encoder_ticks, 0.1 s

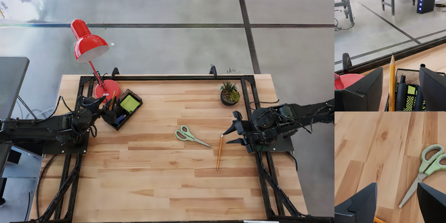R joints 10 31 33 -43 -1 -1, -40 -245 177, -15 74 -65, 98 20 0, 34. L joints 6 24 10 -9 -53 -17, 158 285 164, 85 -46 -25, -48 -87 -4, 29. Camera -305 23 1026, 42 -2 -91, -2 -100 1
2162,2396,2429,1557,2040,2036,34,2118,2327,2164,1942,1446,1857,29

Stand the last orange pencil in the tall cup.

2162,2396,2429,1557,2040,2036,34,2119,2327,2163,1941,1445,1859,30
